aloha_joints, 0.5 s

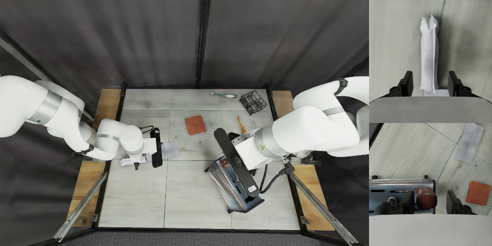R joints -12 -19 30 58 4 57 -15, -138 -93 324, 1 28 -96, 87 47 15, 46. L joints 1 -17 -18 17 -16 42 -13, -79 298 63, -2 17 -99, 99 16 1, 53. Camera -276 66 880, 43 0 -90, 1 -100 0
[0.010, -0.289, -0.320, 0.300, -0.279, 0.738, -0.220, 0.59, -0.206, -0.329, 0.519, 1.007, 0.073, 0.987, -0.256, 0.51]

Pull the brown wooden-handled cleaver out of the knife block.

[0.012, -0.464, -0.298, 0.363, -0.265, 0.954, -0.223, 0.60, -0.207, -0.309, 0.531, 0.967, 0.066, 0.936, -0.253, 0.00]
